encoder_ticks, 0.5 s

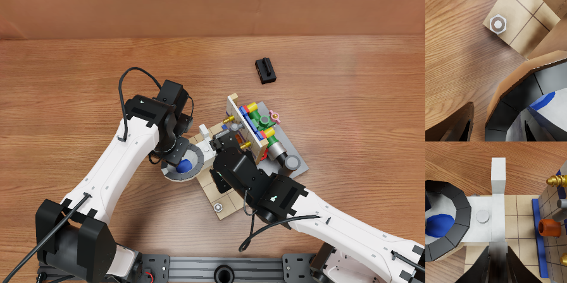R joints 52 75 49 -21 15 18, 256 13 166, 61 35 -71, 49 -87 -1, 14. L joints -20 94 77 -73 1 3, 270 143 146, 1 -1 -100, -42 -91 1, 43. Camera 25 33 888, 36 0 -93, 0 -100 0
2644,2900,2606,1805,2224,2249,14,1822,3112,2926,1218,2055,2088,43

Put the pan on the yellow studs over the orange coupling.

2644,2900,2606,1805,2224,2249,0,1820,3097,2904,1217,2050,2086,29
